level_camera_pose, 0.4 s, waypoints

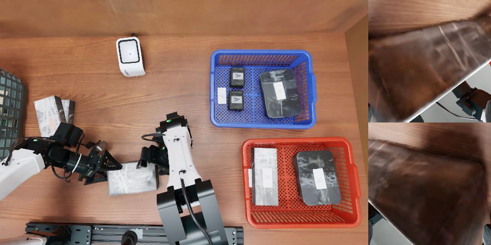R -144 649 -78, -64 56 -53, 76 56 -33, 83. L -272 640 -87, 74 57 -35, 67 -57 48, 86. Camera 699, -4 99 13, 100 4 0
R464662231436556447576556467083 L432660228574557465567443548086

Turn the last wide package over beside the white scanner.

R459660232435556449575555464082 L436660229575556464565446553086
